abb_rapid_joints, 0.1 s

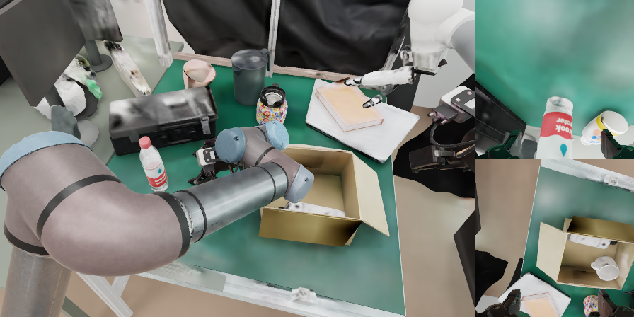R joints 45 -127 110 -94 -70 -41, 375 -357 433, 49 1 -87, -1 100 0, 87. L joints 46 -56 84 -86 -49 215, 616 135 120, 17 76 -63, -98 9 -15, 87. Camera 0 -1 892, 65 0 -76, 0 -100 0
T_ROB_R: MoveAbsJ [45.3,-126.8,109.7,-93.8,-69.7,-40.7], vmax, fine, tool0;
T_ROB_R: g_MoveTo 87.3;
T_ROB_L: MoveAbsJ [45.8,-56.1,84.1,-85.6,-49.1,215.2], vmax, fine, tool0;
T_ROB_L: g_MoveTo 87.3;

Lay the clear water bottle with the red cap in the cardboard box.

T_ROB_L: MoveAbsJ [45.8,-56.0,94.3,-84.3,-33.7,220.8], vmax, fine, tool0;
